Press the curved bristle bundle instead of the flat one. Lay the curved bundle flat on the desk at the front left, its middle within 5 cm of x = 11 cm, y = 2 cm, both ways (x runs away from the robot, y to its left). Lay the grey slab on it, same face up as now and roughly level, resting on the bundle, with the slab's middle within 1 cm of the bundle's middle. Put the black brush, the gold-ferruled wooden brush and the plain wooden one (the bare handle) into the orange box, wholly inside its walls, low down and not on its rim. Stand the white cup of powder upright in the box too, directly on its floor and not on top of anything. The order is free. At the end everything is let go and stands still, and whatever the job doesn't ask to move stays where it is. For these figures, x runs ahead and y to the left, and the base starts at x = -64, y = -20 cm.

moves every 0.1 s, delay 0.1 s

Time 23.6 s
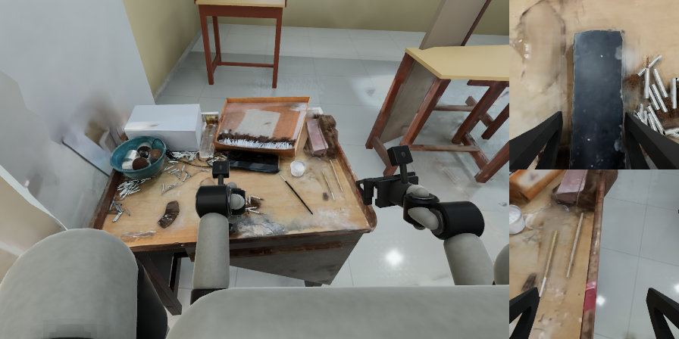C546 R576627361485556582598500518089e578603237 L474647356496583556600501505047e475609251

L502501500500500499460
L502501499500500499460
L501501499500500499460
hold
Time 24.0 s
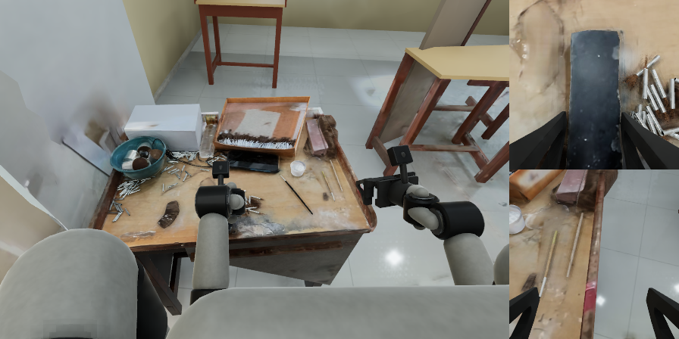C546 R576627361485556582598500518089e578603237 L474647356497583556600501505047e475609251

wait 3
L501496499
L501492499
L498485498
L495478499
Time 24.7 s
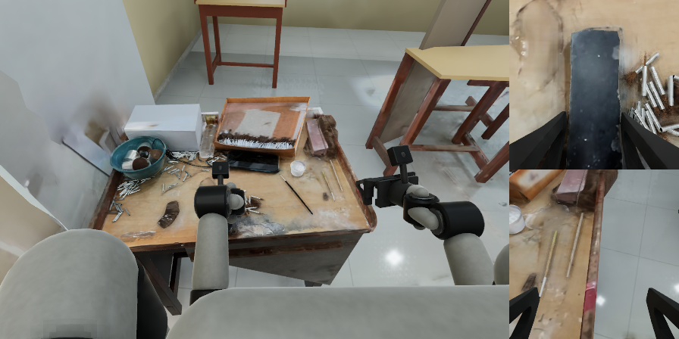C546 R576627361485556582598500518089e578603237 L474647354498584554600500505047e474609250

L485477498502504501490
L475478497503508501490
L460486491502510503490
L457490488502512503490
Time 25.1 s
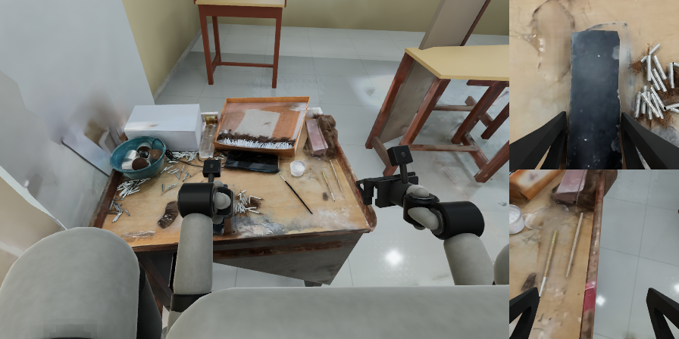C546 R576627361485556582598500518089e578603237 L466642350504584554600498496047e464609247

L461492488502512502490
L466493490502511502490
L477493494502508502490
L484492497503506502490
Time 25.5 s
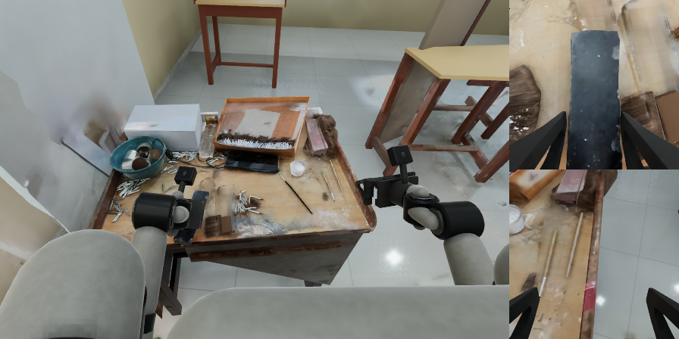C546 R576627361485556582598500518089e578603237 L452642344511584553598499482047e448606241

L494492502503503501490
L497492504
L499492505
L499492505
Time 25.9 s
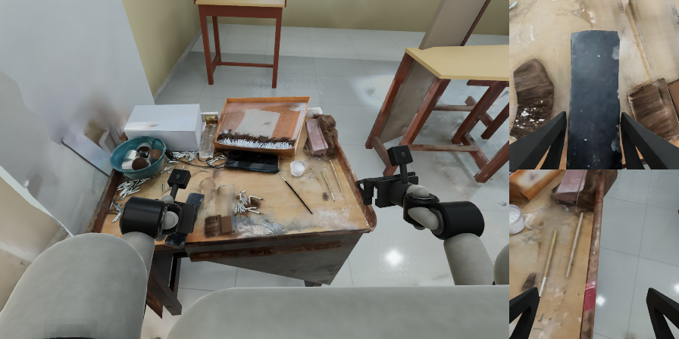C546 R576627361485556582598500518089e578603237 L451642343513584553598499479047e444605239

L499492505
L499491506
L499493505
L498494504
L499496502
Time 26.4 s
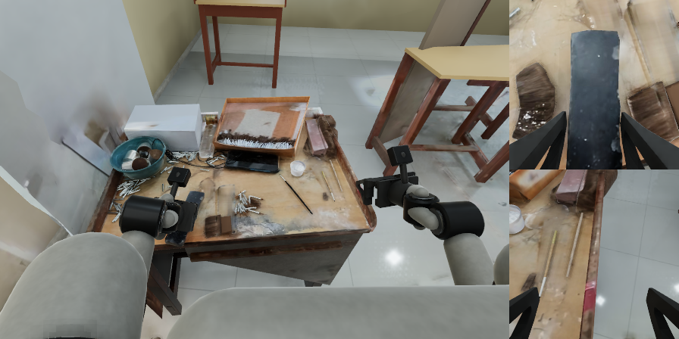C546 R576627361485556582598500518089e578603237 L451641344513583554598499479047e444605239

L499497502
L499498502
hold
hold
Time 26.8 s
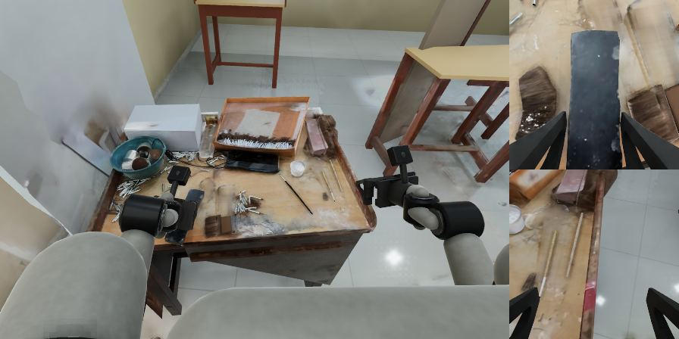C546 R576627361485556582598500518089e578603237 L451640345512583555598500479047e443605240

hold
L495500501
L491500503
L484500507
L479500509
L477500511
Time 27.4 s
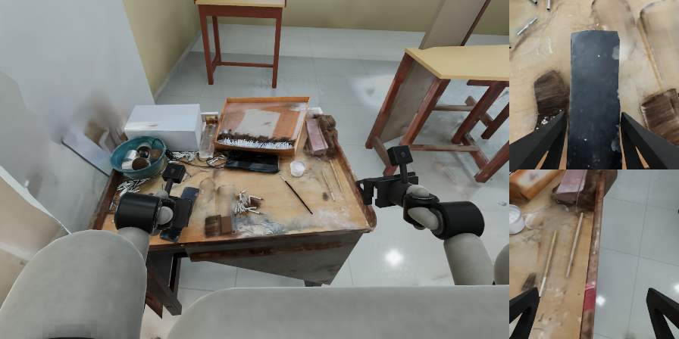C546 R576627361485556582598500518089e578603237 L445640347510583556598501480047e441604241

L477500511
L481504509
L485509507
L494514503e492495502
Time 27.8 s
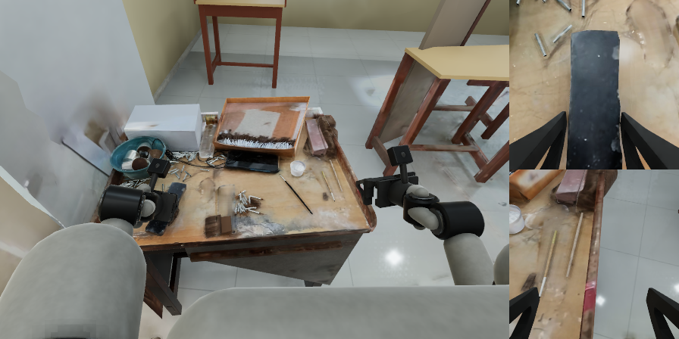C546 R576627361485556582598500518089e578603237 L436641351510582556598501480047e437602244

L498515500e494496500
L498511499
L500509499
L502507498
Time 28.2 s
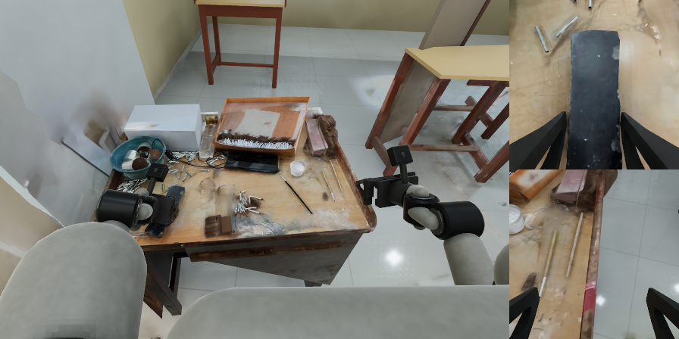C546 R576627361485556582598500518089e578603237 L435645352511582556598501479047e436601244

L501504497
L501504497498499499540
L501504497498499499540
L501504497498500499540
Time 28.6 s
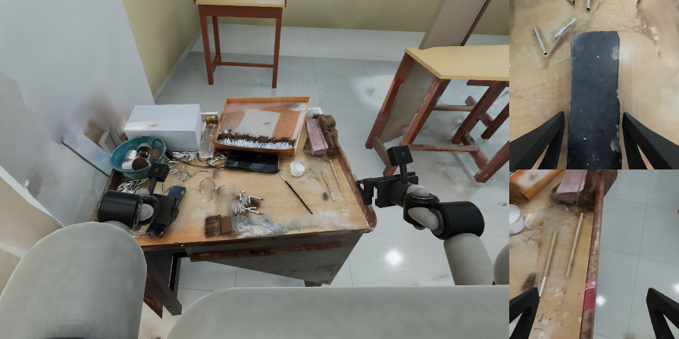C546 R576627361485556582598500518089e578603237 L435645353511582556598501479070e436601244

L501505495498500499520
L501505496498500499505
L502503497
L502502498
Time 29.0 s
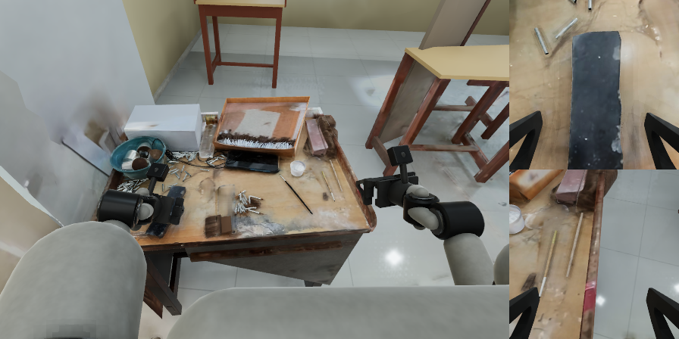C546 R576627361485556582598500518089e578603237 L435646352511582556598501480089e436601244

hold
hold
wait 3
R497500498498498500482 L500498499
R494501495495496499482 L500495499
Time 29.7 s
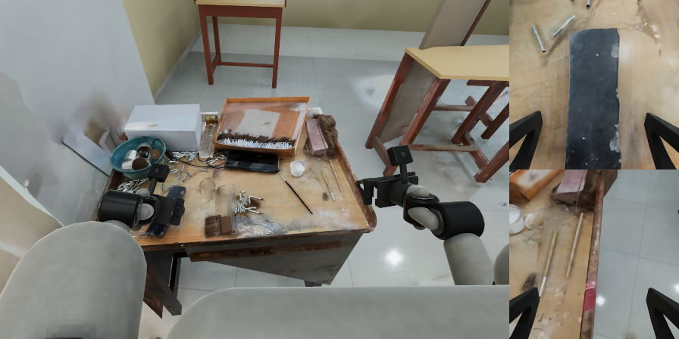C546 R576627360485556581598500518081e579603238 L435646352512583555598500480089e436601244

R488502490491491498491 L500489500
R483498488490487497500 L500485501
R479499484486484495500 L499479503
R476502480483481493500 L498476504
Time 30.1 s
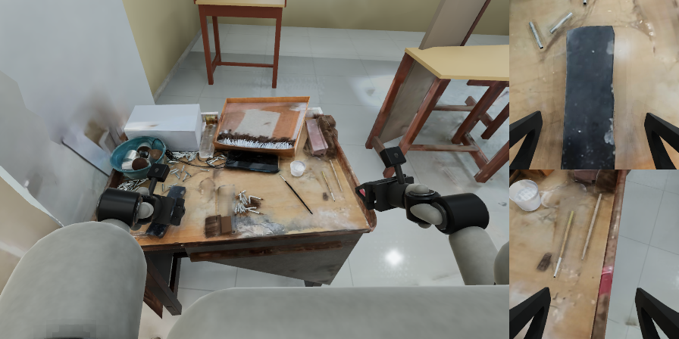C546 R570630355476570568595501532070e586598241 L436644350512584553598499480089e436601244

R473501477482478490500e544464526 L499469508505500500500
R473500475481477488500 L498466510508500500500
R477499476483478486500 L500467510509500499500
R481497480486480486500 L501469510509500498500
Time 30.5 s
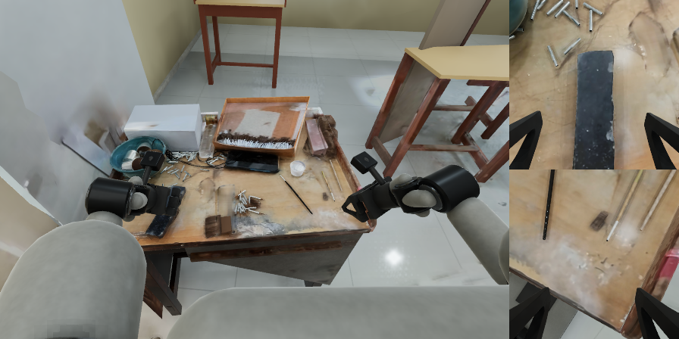C546 R557632344470588537580502560070e599585251 L435632353512579560598501480089e435600245

R486497485489484487500 L501473509508501498500e496497499
R491497490492487489500e512462534 L501476509508501498500e495496499
R497497496495491491500e508467526 L497482507506500500500
R500495498497494493500 L497485505505499501500
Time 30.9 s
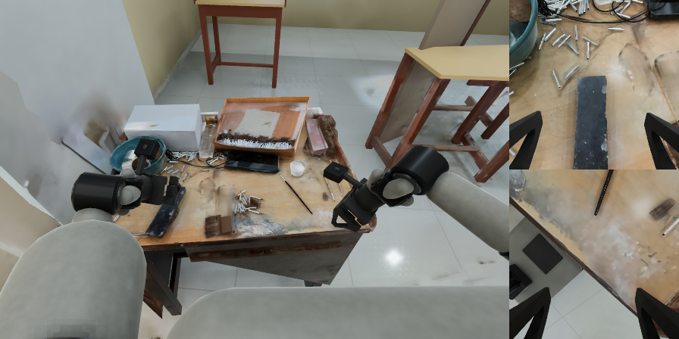C546 R549634336477596517566503575070e604574263 L436624356515573566598498479089e434600245

R502495502500497496500 L498490503503500501500
R503497502 L498493503
R503500501 L498495502
R503501500 L499495502
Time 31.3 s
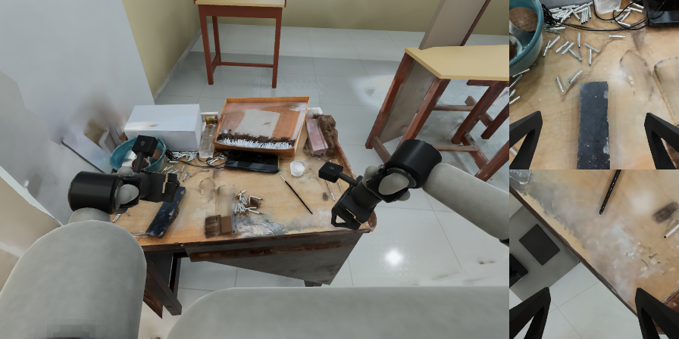C546 R549632337479596517564500577070e605570267 L436623357515572567598499479089e434600245

R503500500 L499495502
R503499500 L499496502
R502499501 L499496501
L499496501
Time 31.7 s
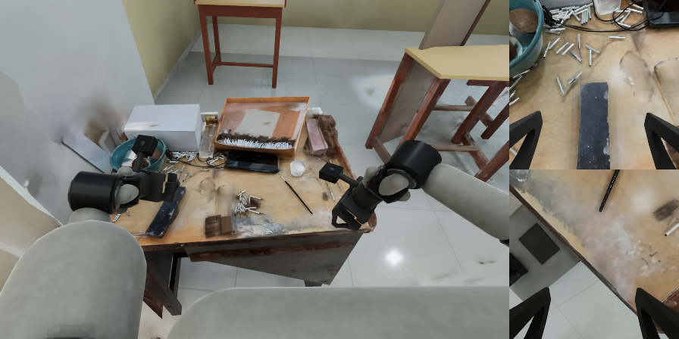C546 R550632337480596517564500577070e605570267 L436623357515572568598499479089e434600245

L499497501
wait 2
B506501501
B510503501
B515504501
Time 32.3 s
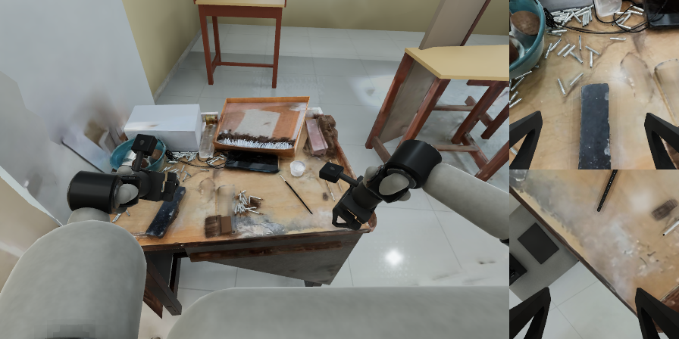C546 R550632337480596517564500577070e605569268 L436622357515572568598499479089e434600245

B517505501
B518506501
B518506502
B518507502
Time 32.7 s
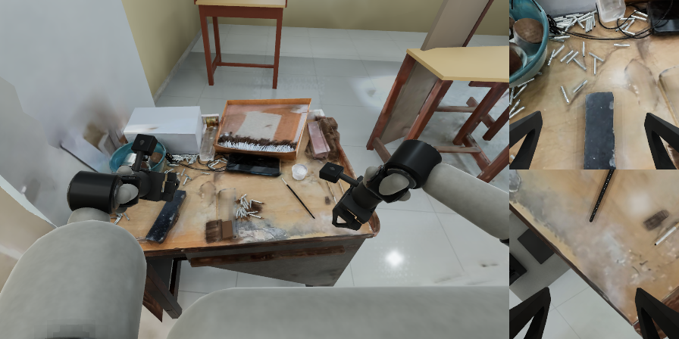C547 R553636336480596517564500577070e609573266 L439626356515572568598499480089e438603243

B519507502
B519507501
B519506501
B518506502
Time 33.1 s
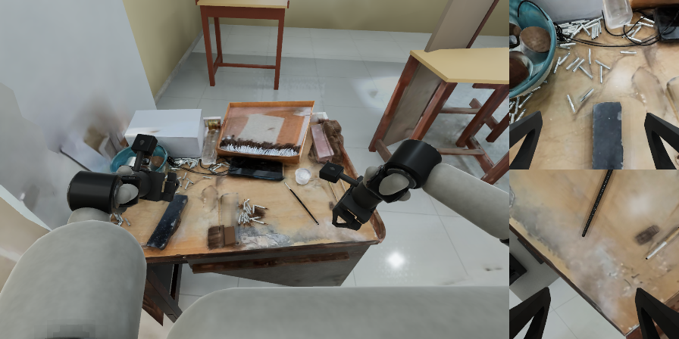C547 R557632339480596517563500578070e613569270 L442622358514572568598499481089e442600245

B518506502
B518506502
B518506501
B518506501
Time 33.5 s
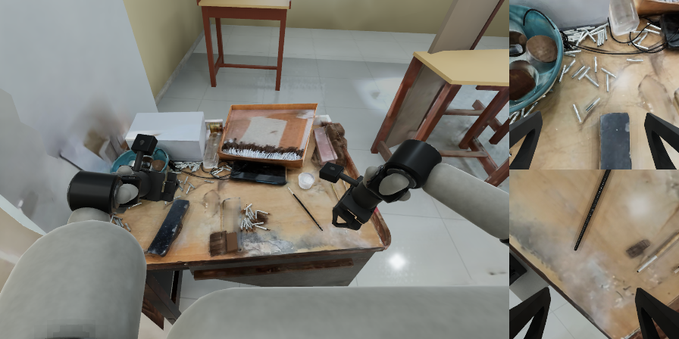C546 R555635340480596517563500578070e611572271 L441625359514572568598499480089e441603247

B518507501
B518507501
B518507502
B518506502
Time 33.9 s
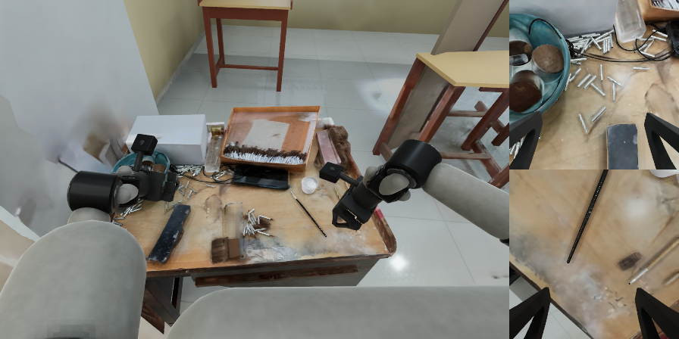C546 R551633338480596517563500577070e606570268 L436623357514572568598499480089e436600244

B519506502
B519506501
B519506501
B518507501
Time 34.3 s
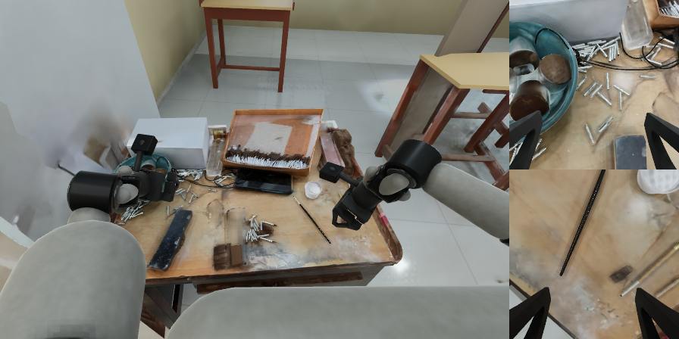C546 R555635339480596517563500578070e610572269 L440625358514572568598499480089e440602245

B518507502
B518507502
B518506502
B518506501
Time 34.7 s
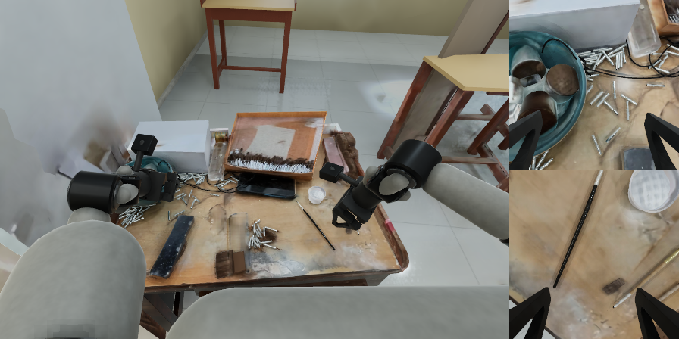C546 R555631335480596517564500577070e610568265 L440621355515572568598499480089e439599243

B518506501
B518506501
B518506502
B518506502
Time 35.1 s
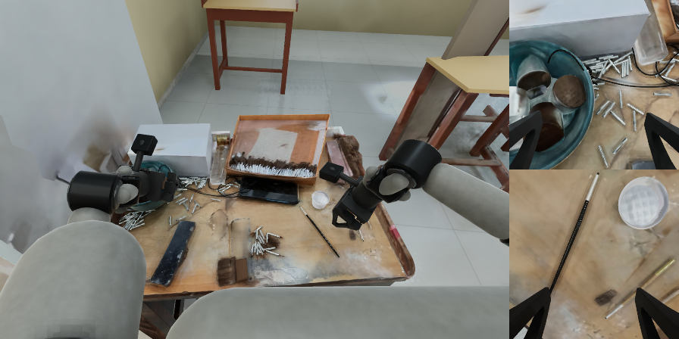C547 R559636340480596517563500577070e614573270 L444626359514572568598499480089e444604246

B518506502
B519507501
B519507501
B519507502
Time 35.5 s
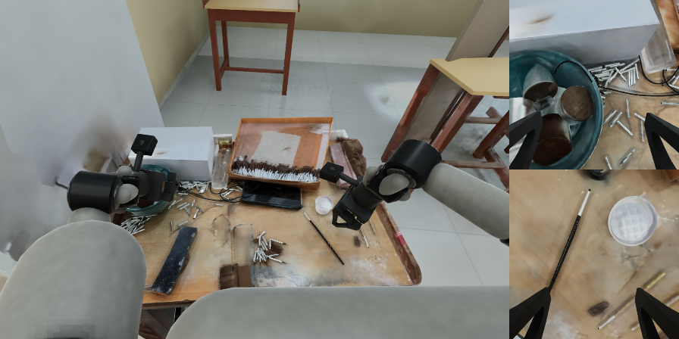C547 R557634339480596517562500578070e613572270 L442625357514572568598499481089e443602244

B518506502
B518506502
B518506501
B518506501
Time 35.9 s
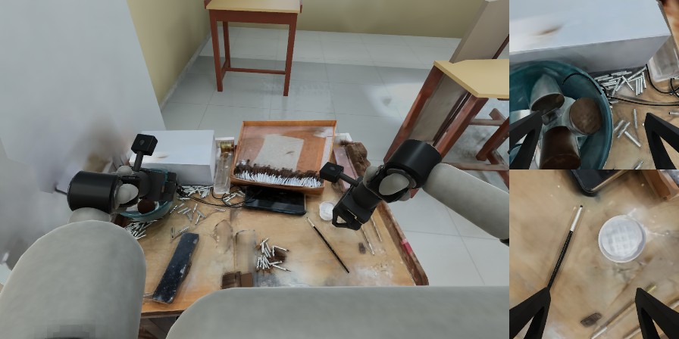C547 R554638342480596516562500578070e610575273 L439628359513572568598499482089e440605247

B518507501
B518507502
B518507502
B518506502
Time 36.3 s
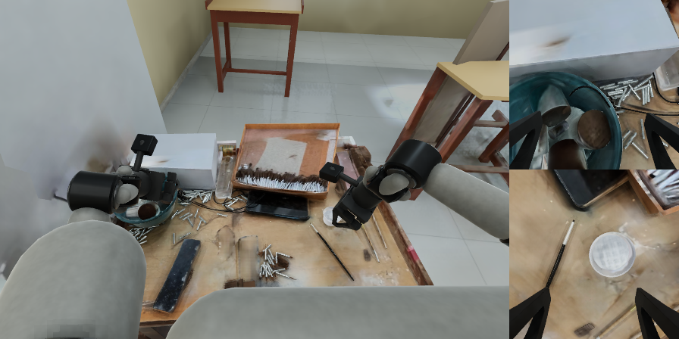C547 R555635335480596517564500577070e610572265 L440625354515572568598499480089e440603242

B519506501
B514504501
B509503501
B505502500
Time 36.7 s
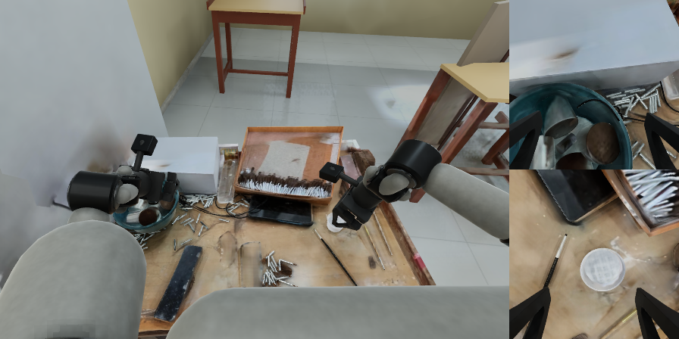C547 R556634338480596517562500578070e612571268 L441624356513572568598499481089e442602243

hold
hold
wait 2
R500504502
R501508504
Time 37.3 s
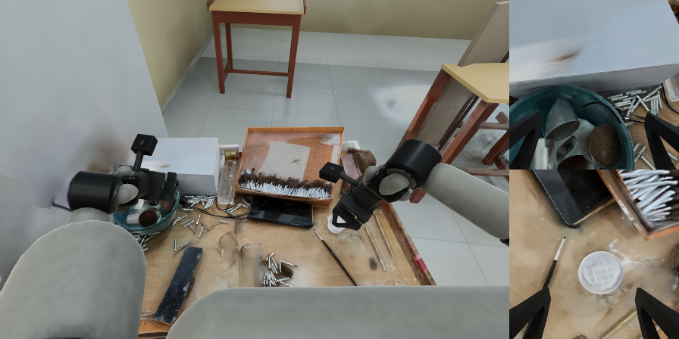C546 R555634339480597516563500578070e611571270 L440624357514572568598499481089e441601245

R501517506
R499521508500499501500e496497508
R498522505e497497507
R500518505
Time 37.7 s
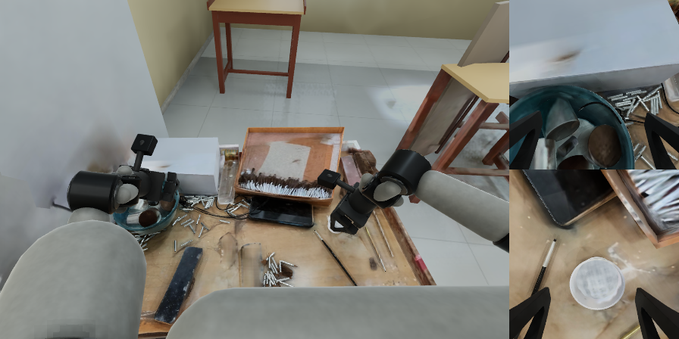C546 R556643340480597514562502578070e610571271 L440624357514572568598499481089e441601245

R498512504
R498510501
R499505501
R499503500
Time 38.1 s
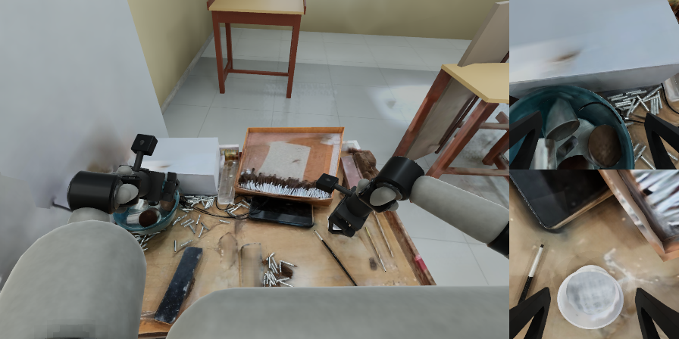C546 R556647342480597516562501578070e609571272 L440624357514572568598499481089e441601245

R498501499500500500468
R498501499500500500468
R498501499500500500480
R498501500500500500490
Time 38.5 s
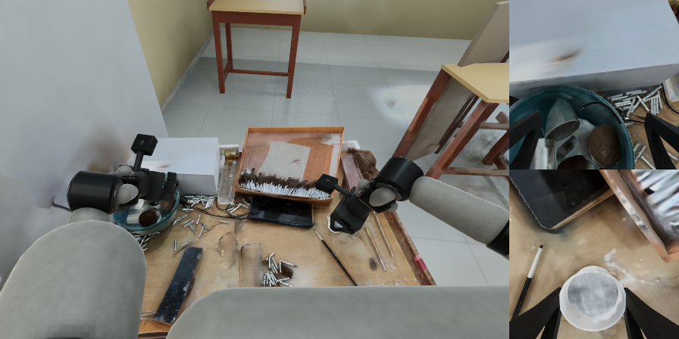C546 R556647342479597516562501578049e609571272 L440624357514572568598499481089e441601245

R499501499500500500490
R500501499500500500490
R500497499
R501493499
R500486499
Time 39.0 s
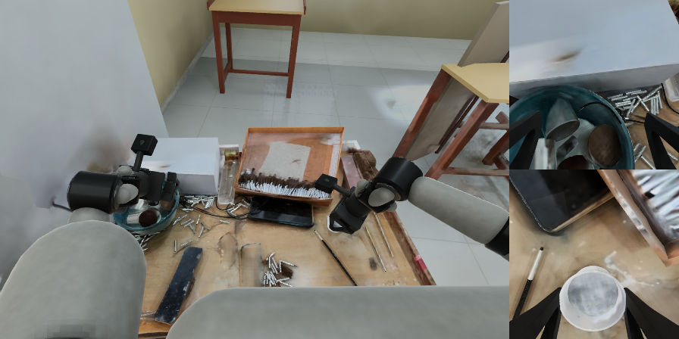C546 R555646342479597516562501578049e609571272 L440624357514572568598499481089e441601245

R499479500
R502473502
R503468504
R503472504e507480506
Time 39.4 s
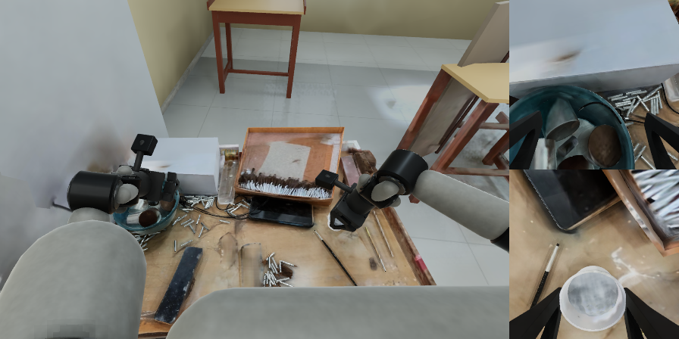C546 R554639340479597514562502578049e610569272 L440624357514572568598499481089e441601245

R502478503e506480506
R503487503
R502493502
R501497500
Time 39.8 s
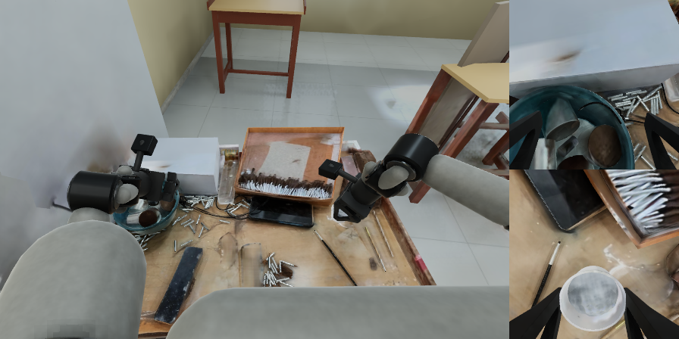C546 R555634341479597516562501578049e612565274 L440624357514572568598499481089e441601245

R501497501
R501497501
R501496501
R501496501
R500497501
R499498500
hold
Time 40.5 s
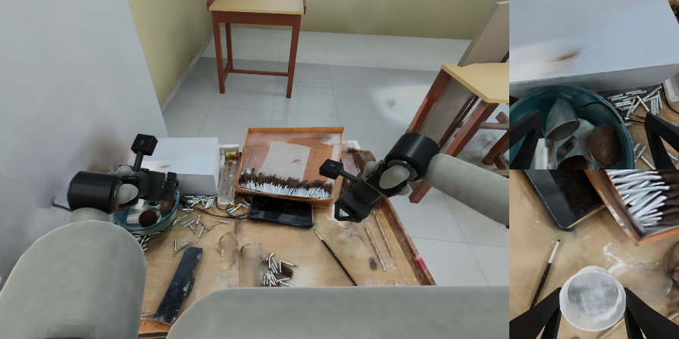C546 R555633341479597515562501578049e612564274 L440624357514572568598499481089e441601245

hold
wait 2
R500493501
R500487502500499500490
R501482516500497500490
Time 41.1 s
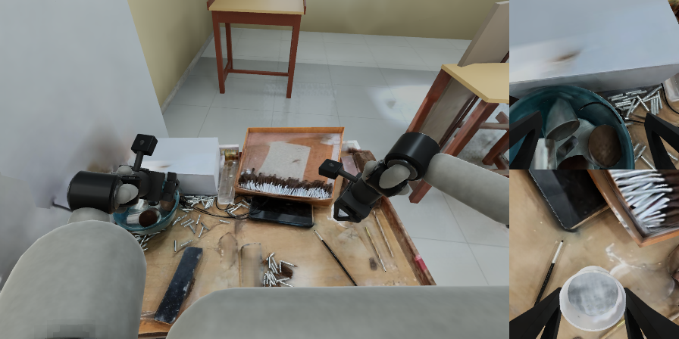C546 R555631341479597515561501579049e612562275 L440624357514572568598499481089e441601245

R502481528500496500490e496474521
R504487548502494499490e488474530
R499491560503492500490
R498494568502492500490
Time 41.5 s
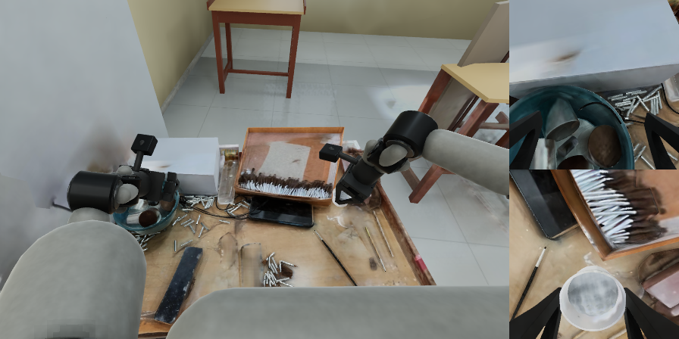C546 R557628356478597513555501583049e607555284 L440624357514572568598499481089e441601245

R495494568501491500490
R493494562502491500490
R492495555502491501490
R492508541500493501490
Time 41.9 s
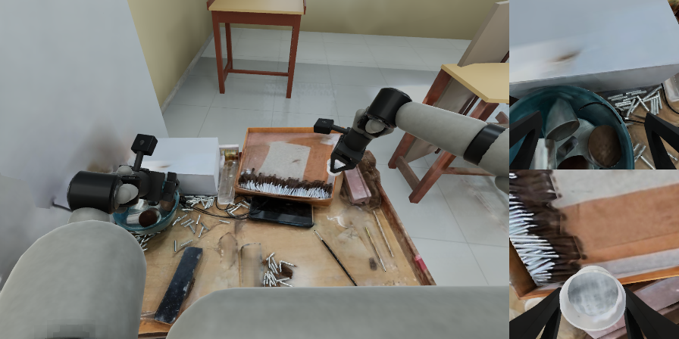C546 R557628381477597511545500589049e595552297 L440624357514572568598499481089e441601245

R493518531500496500490
R492523516
R491524505
R494521500
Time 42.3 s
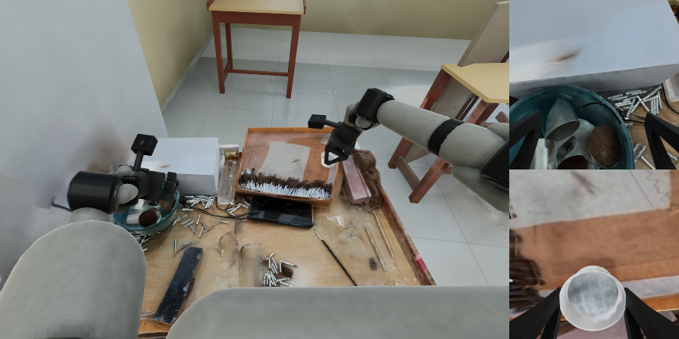C546 R556634390477597511542500591049e585555303 L440624357514572568598499481089e441601245

R498517498
R499508500
R498502501
R498501501500500500526
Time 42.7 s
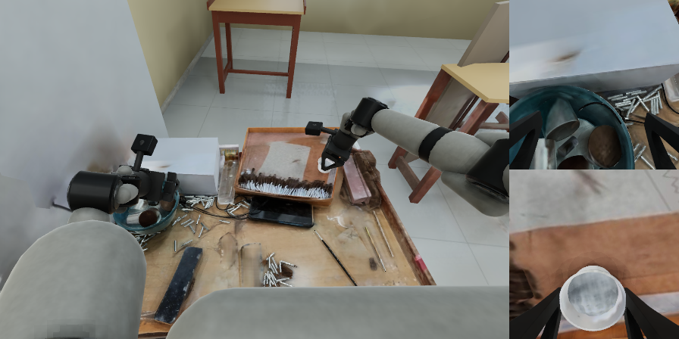C546 R556639389477597510542501591049e583557304 L440624357514572568598499481089e441601245

R499501501500500500526
R499501501500500500519
hold
hold
